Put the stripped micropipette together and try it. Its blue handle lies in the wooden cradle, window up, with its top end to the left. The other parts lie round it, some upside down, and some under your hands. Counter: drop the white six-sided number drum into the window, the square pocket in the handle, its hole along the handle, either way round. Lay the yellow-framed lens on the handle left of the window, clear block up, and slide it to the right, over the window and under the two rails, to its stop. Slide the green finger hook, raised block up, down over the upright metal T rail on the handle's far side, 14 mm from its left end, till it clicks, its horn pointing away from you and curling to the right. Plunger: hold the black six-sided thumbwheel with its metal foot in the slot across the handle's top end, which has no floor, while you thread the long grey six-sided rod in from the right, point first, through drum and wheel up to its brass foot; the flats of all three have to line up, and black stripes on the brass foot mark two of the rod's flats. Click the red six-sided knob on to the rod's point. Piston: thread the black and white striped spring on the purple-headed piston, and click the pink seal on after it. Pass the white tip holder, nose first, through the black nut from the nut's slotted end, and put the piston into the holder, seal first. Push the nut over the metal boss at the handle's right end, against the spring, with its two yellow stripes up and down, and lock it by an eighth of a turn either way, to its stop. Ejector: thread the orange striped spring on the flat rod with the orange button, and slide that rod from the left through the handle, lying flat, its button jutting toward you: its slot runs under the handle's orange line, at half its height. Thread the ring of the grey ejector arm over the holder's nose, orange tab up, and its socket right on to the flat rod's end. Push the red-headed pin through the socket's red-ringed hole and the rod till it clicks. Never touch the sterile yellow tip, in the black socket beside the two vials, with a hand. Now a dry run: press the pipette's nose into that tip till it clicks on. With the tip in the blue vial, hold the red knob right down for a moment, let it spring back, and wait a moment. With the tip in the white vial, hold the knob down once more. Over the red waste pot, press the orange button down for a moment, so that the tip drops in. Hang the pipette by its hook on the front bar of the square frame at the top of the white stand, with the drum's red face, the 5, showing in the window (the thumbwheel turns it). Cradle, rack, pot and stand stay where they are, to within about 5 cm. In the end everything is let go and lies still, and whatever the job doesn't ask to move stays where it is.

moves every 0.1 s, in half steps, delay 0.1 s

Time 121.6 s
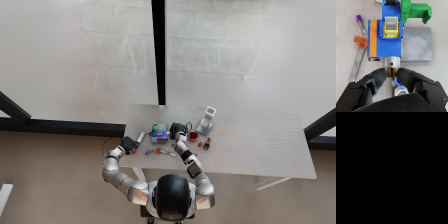C561 R506787371451587501501499600015e537754311 L446803351504600500574497567036e435741305

L500508502
L500516500502498502500
L498518500
L498516498
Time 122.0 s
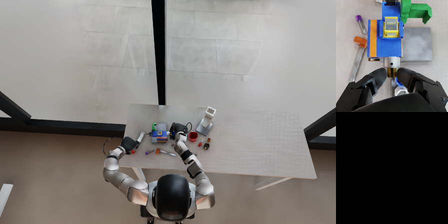C561 R506787371451587501501499600015e537754311 L447805351504600502574496568036e436742306

L498518496
L494520494
L496518494
L496514494
